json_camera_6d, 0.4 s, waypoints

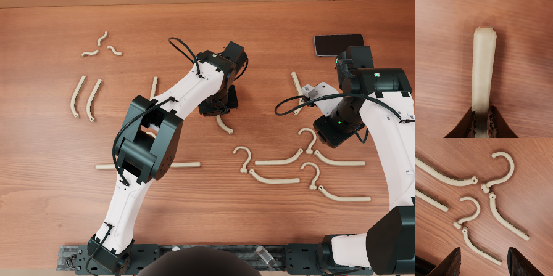R 277 -8 795, 3 32 95, 82 -55 16, 38. L 28 -74 987, 4 31 95, 99 -16 1, 11. Camera 930, -3 -31 -95
{"right": {"position": [0.277, -0.008, 0.795], "rotation": [-0.574, -0.772, 0.273, 0.819, -0.551, 0.160], "gripper": 0.038}, "left": {"position": [0.028, -0.074, 0.987], "rotation": [-0.159, -0.935, 0.316, 0.986, -0.164, 0.014], "gripper": 0.011}}

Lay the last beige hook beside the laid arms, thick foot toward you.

{"right": {"position": [0.277, -0.008, 0.795], "rotation": [-0.574, -0.772, 0.274, 0.819, -0.551, 0.161], "gripper": 0.039}, "left": {"position": [0.028, -0.074, 0.988], "rotation": [-0.159, -0.935, 0.316, 0.987, -0.163, 0.016], "gripper": 0.039}}
